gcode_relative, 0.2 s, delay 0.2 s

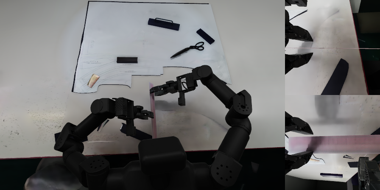R 480 -23 106, 0 82 -58, 0 58 82, 52. L 314 9 141, 1 -57 -82, 0 82 -57, 35. Camera 52 52 1141, 37 -1 -93, -4 -100 -1

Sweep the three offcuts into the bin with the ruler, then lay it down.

T1 G91 G1 X0.0 Y0.0 Z0.0 A0.0 B0.0 C0.0 S10.6
T2 G91 G1 X-0.1 Y-5.8 Z-7.7 A0.0 B0.0 C0.0 S21.1
